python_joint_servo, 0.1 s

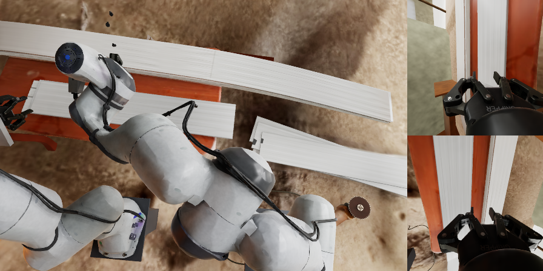R joints 80 40 -34 -80 5 133 143, 500 317 226, 39 7 -92, 92 -4 39, 48. L joints 43 21 22 -124 -76 115 38, 402 719 135, 77 -29 -57, -59 5 -81, 56. Camera 90 -23 948, 28 2 -96, 8 -100 0
right.servo_j([1.400, 0.704, -0.595, -1.403, 0.096, 2.313, 2.501])
right.gripper.move(0.048)
left.servo_j([0.754, 0.362, 0.381, -2.167, -1.334, 2.015, 0.666])
left.gripper.move(0.056)

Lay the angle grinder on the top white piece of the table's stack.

left.servo_j([0.738, 0.325, 0.393, -2.191, -1.283, 2.028, 0.606])
left.gripper.move(0.055)
